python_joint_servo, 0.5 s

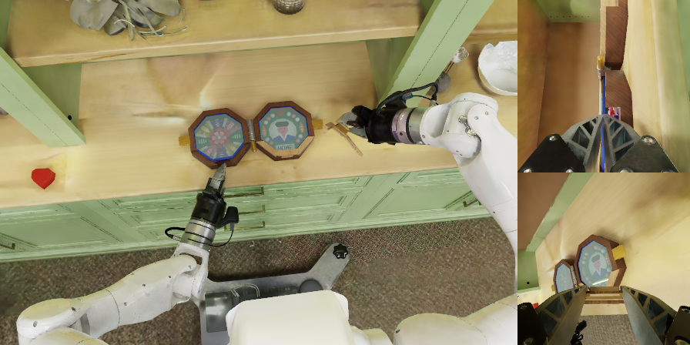R joints -55 -21 56 -97 158 42 -47, 500 -219 349, 42 54 -73, -29 -68 -67, 40. L joints 58 -41 5 -95 21 33 48, 479 89 228, 92 -39 0, 0 0 -100, 0. Camera 89 35 1233, 34 -4 -94, -11 -99 0
right.servo_j([-0.958, -0.366, 0.983, -1.693, 2.765, 0.736, -0.816])
right.gripper.move(0.040)
left.servo_j([1.007, -0.708, 0.082, -1.652, 0.363, 0.570, 0.834])
left.gripper.move(0.000)

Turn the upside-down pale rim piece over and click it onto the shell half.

right.gripper.move(0.000)
left.servo_j([1.029, -0.692, 0.090, -1.684, 0.370, 0.594, 0.852])
